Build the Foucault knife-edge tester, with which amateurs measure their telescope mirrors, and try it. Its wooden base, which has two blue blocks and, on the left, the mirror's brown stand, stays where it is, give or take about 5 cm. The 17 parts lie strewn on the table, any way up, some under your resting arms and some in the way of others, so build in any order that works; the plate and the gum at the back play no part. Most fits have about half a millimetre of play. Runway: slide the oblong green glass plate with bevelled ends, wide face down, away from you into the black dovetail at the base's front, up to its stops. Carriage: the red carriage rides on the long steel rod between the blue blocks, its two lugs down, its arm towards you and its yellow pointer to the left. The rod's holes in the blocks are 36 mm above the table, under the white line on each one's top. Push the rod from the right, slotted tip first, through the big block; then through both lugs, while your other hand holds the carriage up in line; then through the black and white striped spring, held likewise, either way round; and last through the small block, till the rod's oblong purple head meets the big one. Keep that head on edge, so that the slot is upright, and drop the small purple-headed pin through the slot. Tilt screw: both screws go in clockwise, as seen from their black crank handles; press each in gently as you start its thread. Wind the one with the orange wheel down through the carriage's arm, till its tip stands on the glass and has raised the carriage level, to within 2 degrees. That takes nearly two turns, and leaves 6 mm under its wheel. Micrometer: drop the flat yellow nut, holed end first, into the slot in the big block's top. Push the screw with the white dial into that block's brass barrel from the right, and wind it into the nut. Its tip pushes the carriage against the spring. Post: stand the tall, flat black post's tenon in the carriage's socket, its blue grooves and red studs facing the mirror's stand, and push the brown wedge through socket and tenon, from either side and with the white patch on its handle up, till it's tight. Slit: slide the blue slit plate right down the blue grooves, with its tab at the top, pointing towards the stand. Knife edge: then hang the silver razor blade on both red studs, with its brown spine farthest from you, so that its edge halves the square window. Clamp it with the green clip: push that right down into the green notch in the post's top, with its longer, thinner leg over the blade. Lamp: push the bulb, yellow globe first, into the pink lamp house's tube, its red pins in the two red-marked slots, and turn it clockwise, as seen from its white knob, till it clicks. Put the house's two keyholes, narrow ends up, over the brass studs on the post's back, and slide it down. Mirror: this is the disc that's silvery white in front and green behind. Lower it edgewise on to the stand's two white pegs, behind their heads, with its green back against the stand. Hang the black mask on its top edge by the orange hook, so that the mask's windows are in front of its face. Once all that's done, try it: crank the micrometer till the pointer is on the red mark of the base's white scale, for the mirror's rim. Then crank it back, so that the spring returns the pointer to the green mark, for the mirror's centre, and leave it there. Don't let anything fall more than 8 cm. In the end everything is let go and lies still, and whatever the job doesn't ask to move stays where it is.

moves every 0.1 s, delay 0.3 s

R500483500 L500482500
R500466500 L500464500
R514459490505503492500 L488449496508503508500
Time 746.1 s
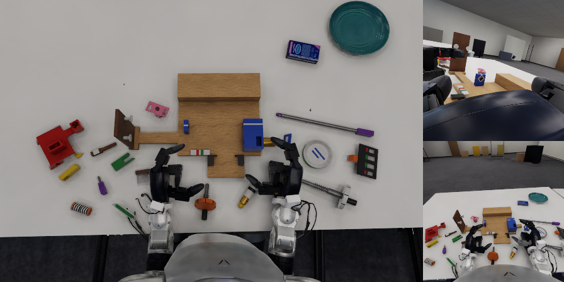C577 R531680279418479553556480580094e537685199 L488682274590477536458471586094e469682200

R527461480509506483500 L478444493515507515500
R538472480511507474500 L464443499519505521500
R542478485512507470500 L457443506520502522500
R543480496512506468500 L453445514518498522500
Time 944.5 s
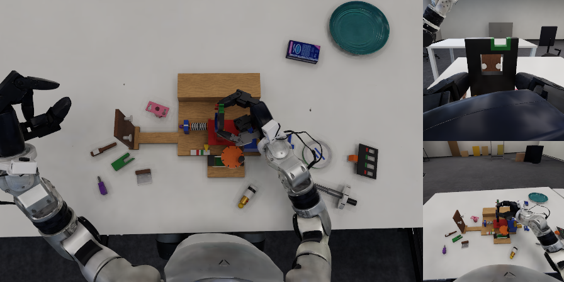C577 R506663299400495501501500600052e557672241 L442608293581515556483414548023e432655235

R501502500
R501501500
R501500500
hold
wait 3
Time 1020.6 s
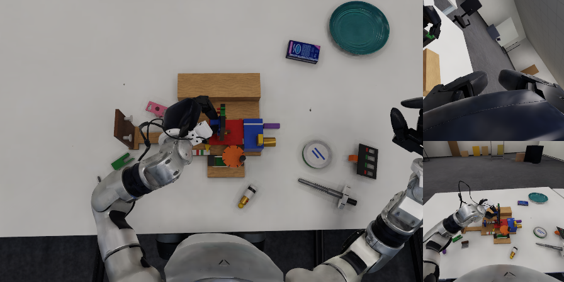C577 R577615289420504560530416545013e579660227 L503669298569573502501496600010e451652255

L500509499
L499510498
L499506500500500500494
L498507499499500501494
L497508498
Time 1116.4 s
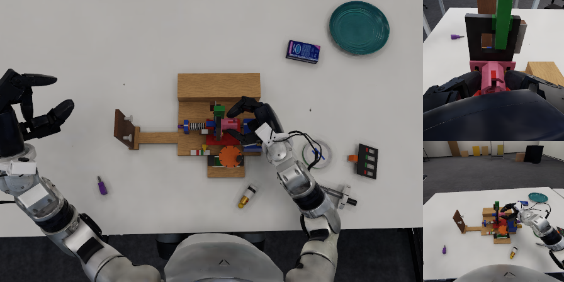C577 R512672299406534504503498600026e560668242 L443607293581515556484413547037e433656236

R500500500500500500490
hold
R499502499
R498502499
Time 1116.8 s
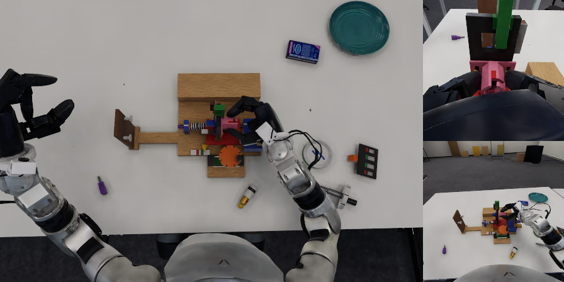C577 R512672299406533503503498600026e561668242 L443607293581515556484413547037e433656236

R497504498498499500490
R495507497497499500490
R495510496496498500490
R495512496495498499490
R495513496494498499490
R495512497495499499490
R495513497495499500490
R495513495495499500490
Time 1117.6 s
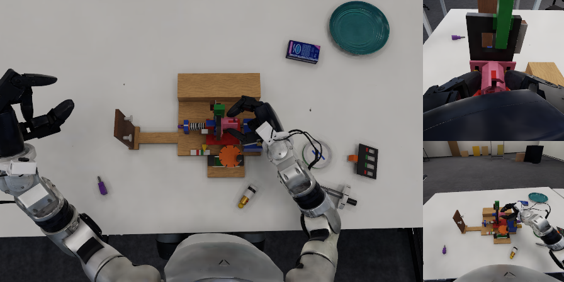C577 R512672299406533503502498600026e561668242 L443607293581515556484414547037e433656236

R500500500500500500490
hold
R499502499
R498502499
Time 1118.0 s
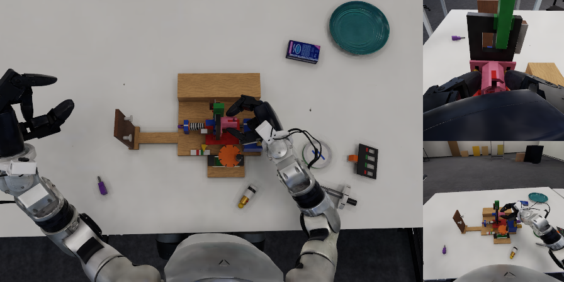C577 R512672299406533502502498600026e560668243 L443607293581515556484414547037e433656236

R499501498
R500500498
R502500497498499499490
R504500497497499498490
R505500497497500498490
R505500497497500498490
R504500498
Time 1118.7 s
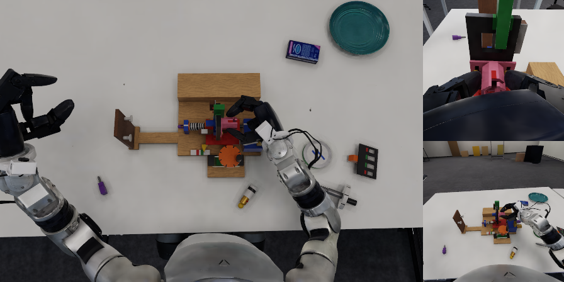C577 R512672299406534502502499600026e561668243 L443607293581515556484414547037e433656236

R503500499
hold
hold
hold
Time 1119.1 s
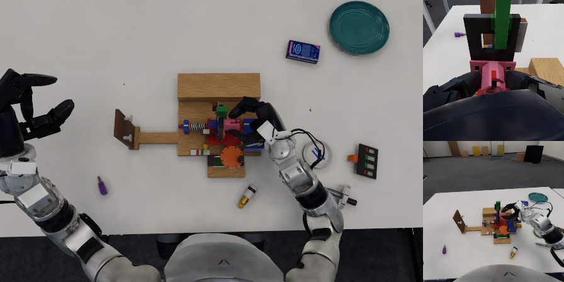C577 R513672298407537501501501600026e562667243 L443607293581515556484414547037e433656236

hold
hold
R500498501
R500498501
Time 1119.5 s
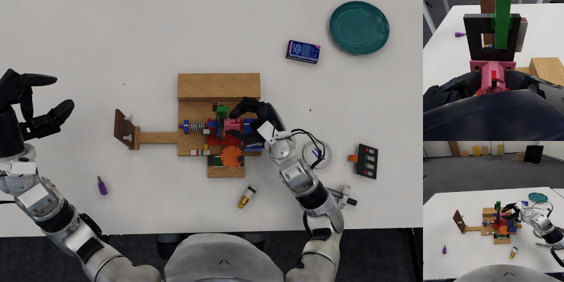C577 R513672298407537500501502600026e562667243 L443607293581515556484414547037e433656236

R500498501
hold
hold
hold
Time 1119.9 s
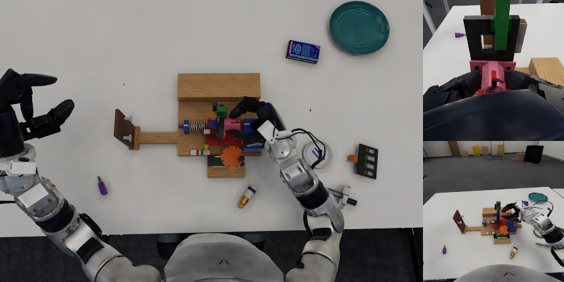C577 R513672298407537501501502600026e562666243 L443607293581515556484414547037e433656236

R499499501501500501490
R499498502501499502490
R499498501
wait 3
R498500500
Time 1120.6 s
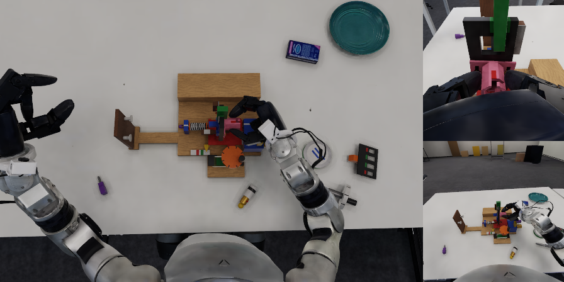C577 R513672298407536500501502600026e562666243 L443607293581515556484414547037e433656236

R497500500
R496501500
R496501499
R496501499
R495501499
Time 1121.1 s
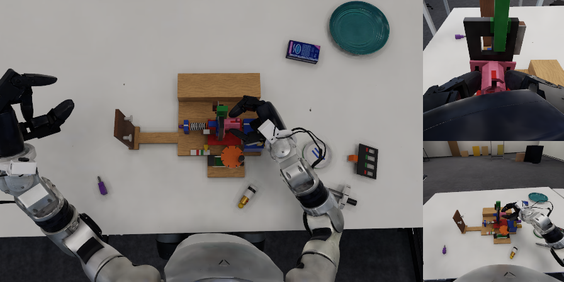C577 R513672299406535500501501600026e561666243 L443607293581515556484414547037e433656236

R495501499
R495501499
R494501498
R492501498
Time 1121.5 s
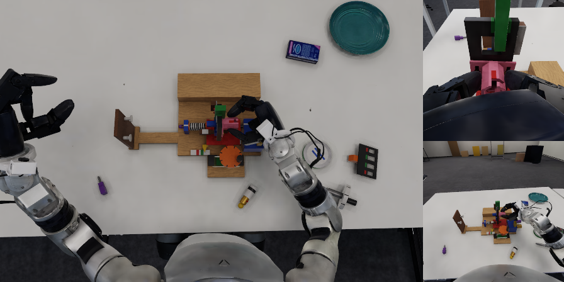C577 R512672299406535501501501600026e561667244 L443607293581515556484414547037e433656236

R500500500500500500490
R500500500
hold
R498500499
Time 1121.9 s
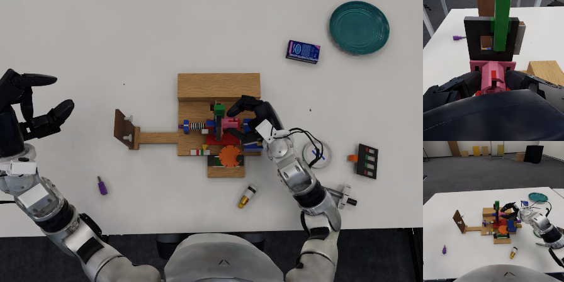C577 R512672299406535502502501600026e560667244 L443607293581515556484414547037e433656236

R498500499
R495499498
R492499497500498501490
R493499497
R494502498
R495505498
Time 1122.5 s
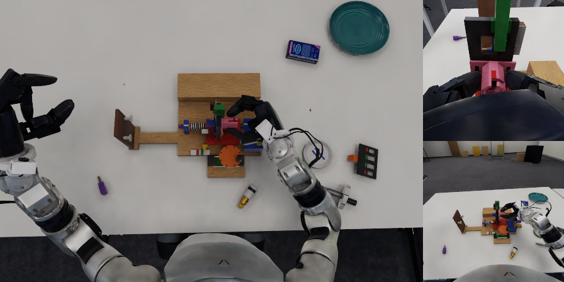C577 R512672299406535502502501600026e560667244 L443607293581515556484414547037e433656236

R495506498
R496508498
R496511499
R496511497
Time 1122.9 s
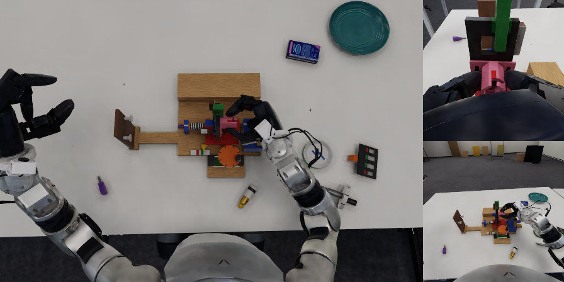C577 R511671299406534502502501600026e560667244 L443607293581515556484414547037e433656236

R496511495
R496512492498498499490
R496512491497499499490
R496512492496499499490
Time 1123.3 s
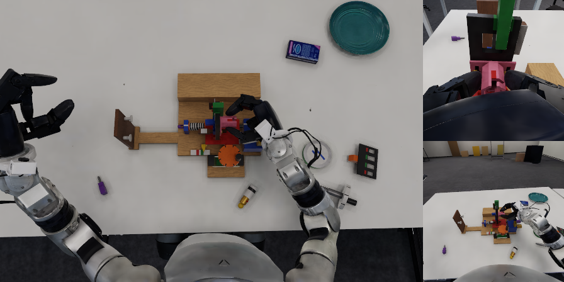C577 R511672300406533502502499600026e560668243 L443607293581515556484414547037e433656236

R496513494496499498490
R496512496496498499490
R496512498496498499490
R497512497496499498490
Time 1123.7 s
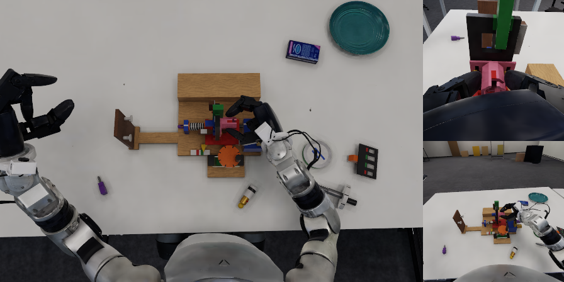C577 R511672299406533503502497600026e560668242 L443607293581515556484414547037e433656236

R500500500500500500490
hold
hold
R498502499
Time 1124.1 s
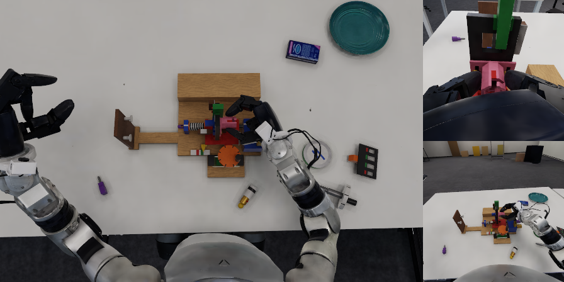C577 R511672299405532502501497600026e560668242 L443607293581515556484414547037e433656236

R497505498498499499490
R497508498497499498490
R497510498496499498490
R497513497495499497490
R497513497496499497490
R497512498496499497490
R497513499496500498490
R500500500500500500490
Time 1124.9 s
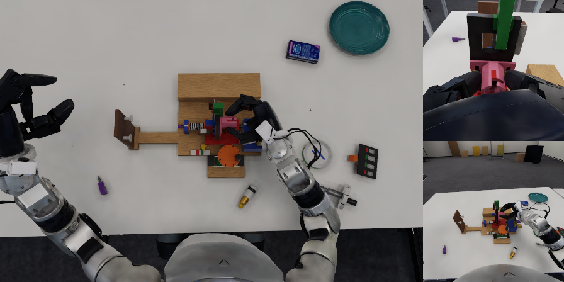C577 R511672300405532502501498600026e560668243 L443607293581515556484414547037e433656236

R500500500
R499502499
R499502499
R499502499
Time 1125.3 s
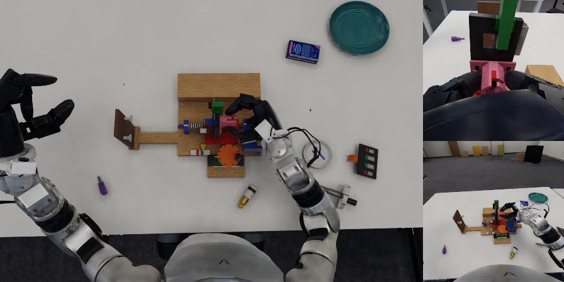C577 R511672300405532502501497600026e560668243 L443607293581515556484414547037e433656236

R500502498
R501501498498500498490
R503501497497500498490
R505500497496500497490
R506500498497501497490
R507500498497502497490
R505500499498501498490
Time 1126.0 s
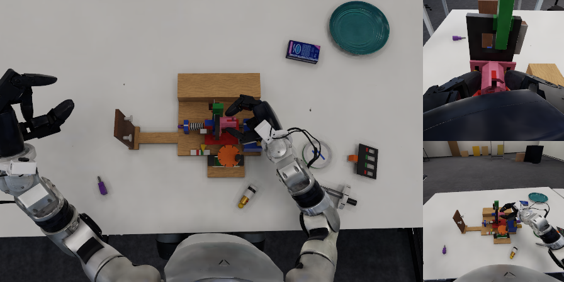C577 R511672299406534501501499600026e560668243 L443607293581515556484414547037e433656236

R504500500
R503500501
R503500501
R503500501
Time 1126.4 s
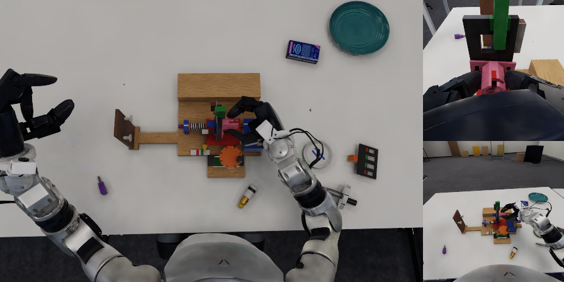C577 R512672298407536500501502600026e561667243 L443607293581515556484414547037e433656236

R503500501
R502500501
R502500501
hold
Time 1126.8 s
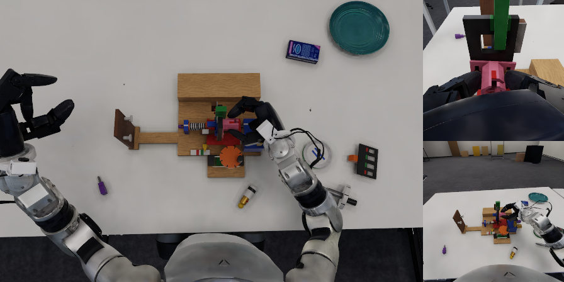C577 R513672298407536500501502600026e561667243 L443607293581515556484414547037e433656236

hold
hold
R500499501
R500498502501500501490
R500498501
R499498501
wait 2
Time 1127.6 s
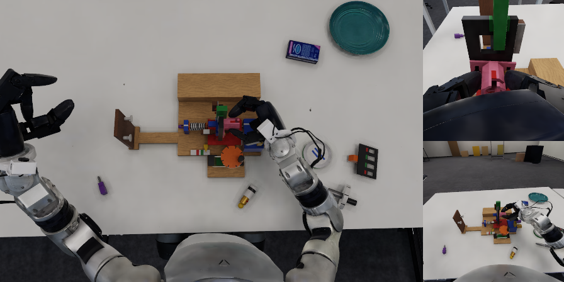C577 R513672299407536501501502600026e561666244 L443607293581515556484414547038e433656236

hold
R499498500
R499498500
R499498500
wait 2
R498500499
R496500499
R496500499
R496500499
R496500499
R495500499
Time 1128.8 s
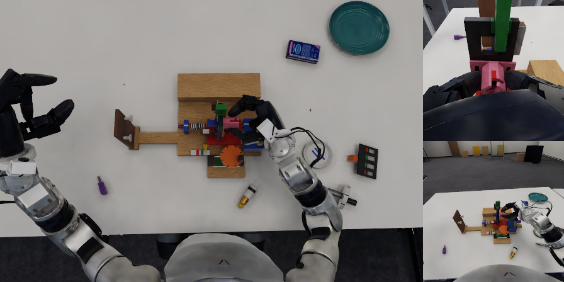C577 R512672299406535501502502600026e561666244 L443607293581515556484414547038e433656236

R495501499
R500500500500500500490
R500500500
hold
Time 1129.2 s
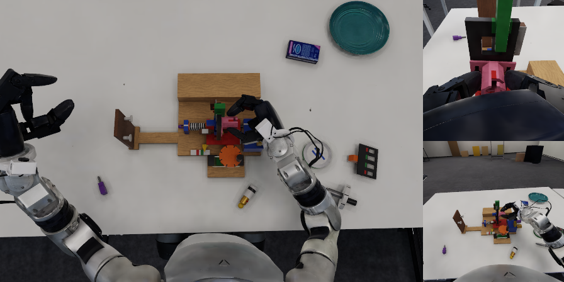C577 R512671299406535502503502600026e560666244 L443607293581515556484414547038e433656236

hold
R496499498
R493499497500498501490
R493499498
R495502498
R496505498
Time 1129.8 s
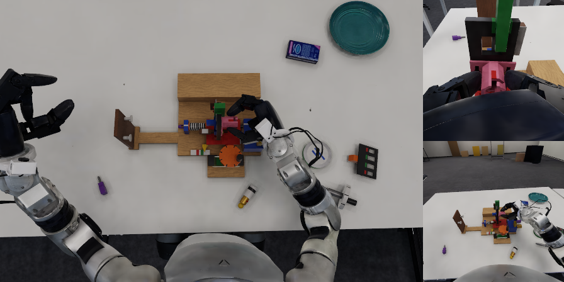C577 R512671299407536502503502600026e560666244 L443607293581515556484414547038e433656236

R496506498
R496509499
R496512499
R496512497
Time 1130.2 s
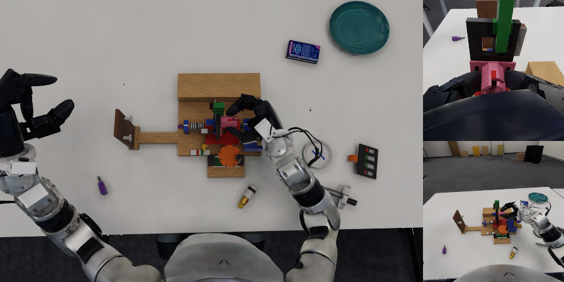C577 R511671299406535502503501600026e560667244 L443607293581515556484414547038e433656236

R496512494
R497512492497498499490
R497513490497498499490
R496513492496498499490
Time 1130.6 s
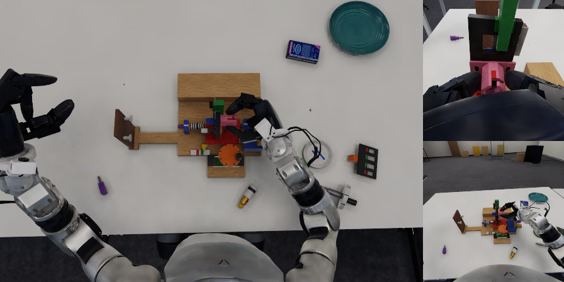C577 R511672300406534503503499600026e560667244 L443607293581515556484414547038e433656236

R496513494496498499490
R497513496496499499490
R497512497496499499490
R497512497496499499490
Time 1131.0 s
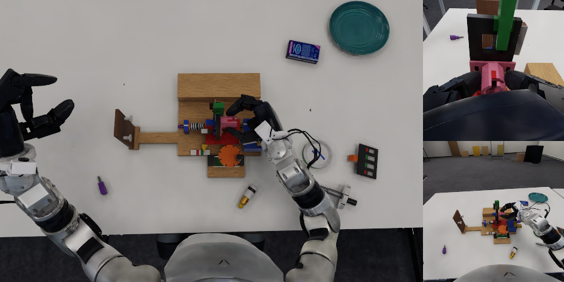C577 R511672300406534504503497600026e560668243 L443607293581515556484414547038e433656236

R500500500500500500490
hold
R499502499
R499502499
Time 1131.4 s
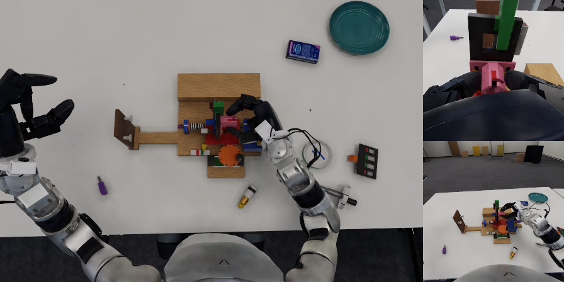C577 R511672300406533503503497600026e560668243 L443607293581515556484414547038e433656236

R498505498499499499490
R497508497498499499490
R496510497497498499490
R496513497496498498490
R496513496495498498490
R497513496496499498490
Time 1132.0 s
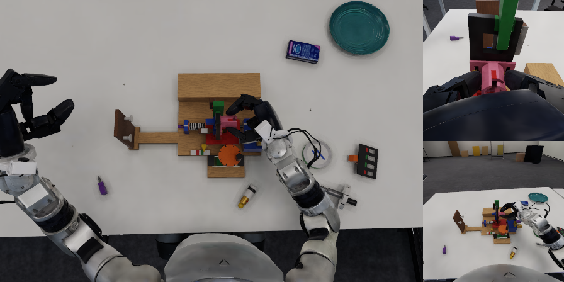C577 R511672300406533504503497600026e560668243 L443607293581515556484414547038e433656236

R497514497496499498490
R496514495496499498490
R497515493496499498490
R496515491495499498490
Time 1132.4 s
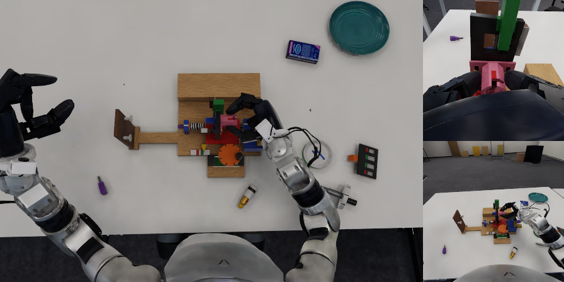C577 R511672300406533503502497600026e560668243 L443607293581515556484414547038e433656236

R496515490495498498490
R497515490495498498490
R497515490495498498490
R497516493495499498490
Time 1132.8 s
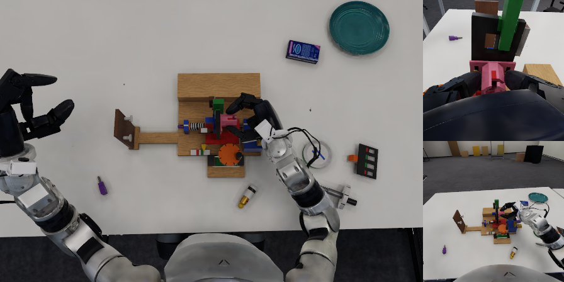C577 R511672300406533504503496600026e560668243 L443607293581515556484414547038e433656236

R497516496495499498490
R497515496495499498490
R497516495495499498490
R497515494495499498490
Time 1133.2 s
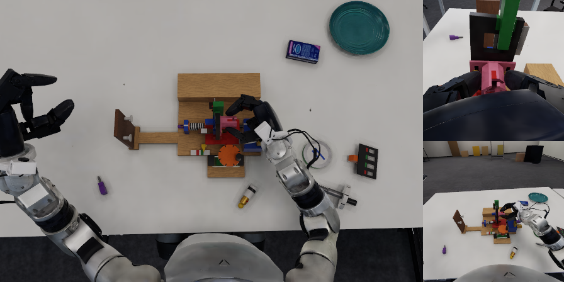C577 R511672300406533504503496600026e560668243 L443607293581515556484414547038e433656236

R497515494495499498490
R497515494495499498490
R497515494495499498490
R497515494495499498490
R497515494495499498490
R497513495495499498490
R497511496496499498490
R498509496497499499490
R498507497
R498505497498499499490
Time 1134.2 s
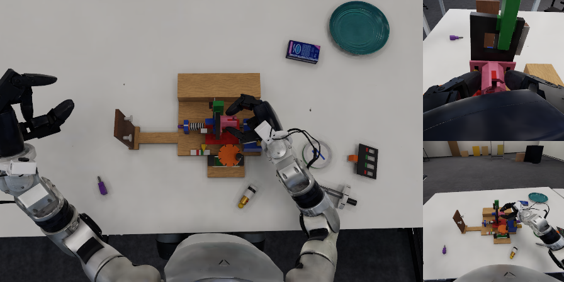C577 R511672300406533504503496600026e560668243 L443607293581515556484414547038e433656236

R498504497
R499503497499499499490
R500502498
R501501497498500498490
R503501496498500496490
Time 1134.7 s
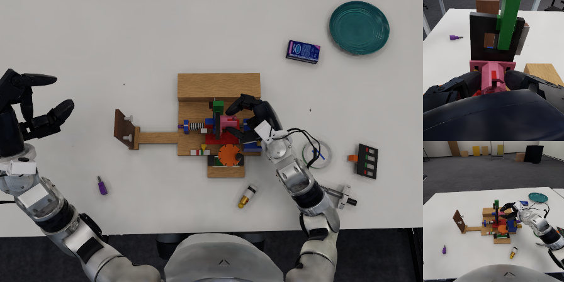C577 R511672300406533504503497600026e560668243 L443607293581515556484414547038e433656236

R505501496497501495490
R506501497497501495490
R504502498498501497490
R503502499
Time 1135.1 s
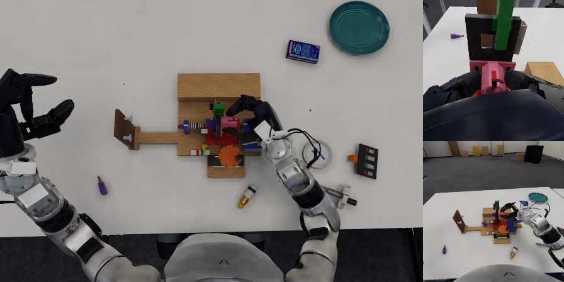C577 R512672299407536503503498600026e560667243 L443607293581515556484414547038e433656236

R502502500
R501502500
R502502500
R502502500
